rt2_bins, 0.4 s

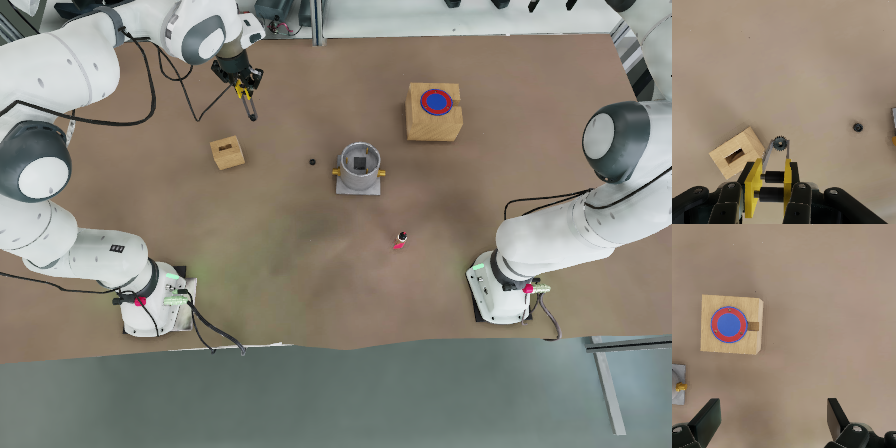R 529 -558 509, 5 -1 -100, 3 -100 2, 87. L 480 212 310, 8 -1 -100, -27 -96 -1, 32. Camera -260 -12 1160, 36 -2 -93, -4 -100 1

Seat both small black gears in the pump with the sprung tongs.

0 128 128 128 128 128 128 1 116 93 132 128 128 132 255
